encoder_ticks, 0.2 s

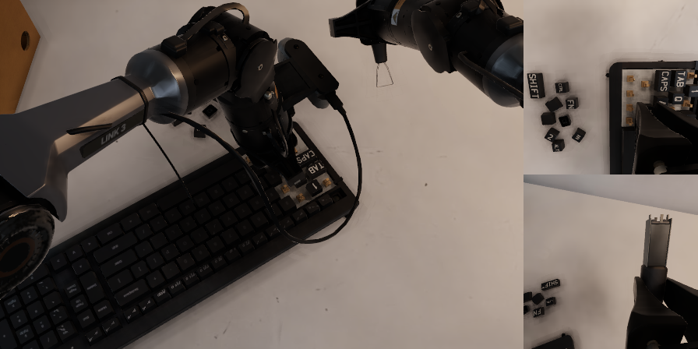R joints 23 117 -89 -8 18 13, 534 -95 108, 68 20 -70, 28 -96 1, 24. L joints -39 121 -94 -3 55 23, 372 19 39, 10 -16 -98, -82 -57 1, 14. Camera 21 -1 674, 45 4 -89, 6 -100 -2
2312,3385,1031,1952,2256,2195,24,1608,3428,981,2011,2675,2309,14

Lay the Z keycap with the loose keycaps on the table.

2312,3385,1031,1952,2256,2195,0,1609,3424,968,2010,2686,2310,11
